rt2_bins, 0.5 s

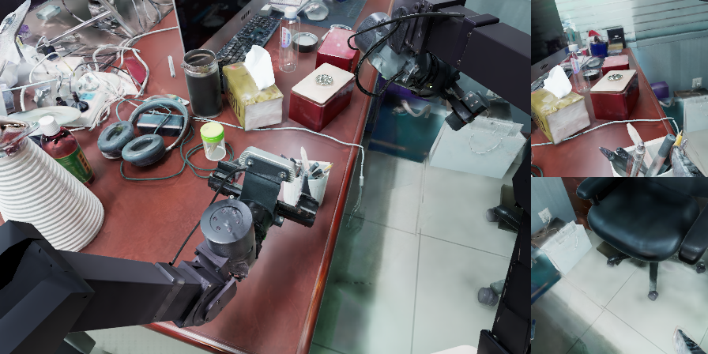R 389 -397 239, 14 -85 -51, -99 -8 -15, 87. L 348 -72 175, 83 -55 1, -54 -82 -18, 87. Camera -32 36 606, 64 -15 -76, -23 -97 0

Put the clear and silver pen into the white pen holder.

0 128 128 128 128 128 128 1 128 128 127 128 128 129 0
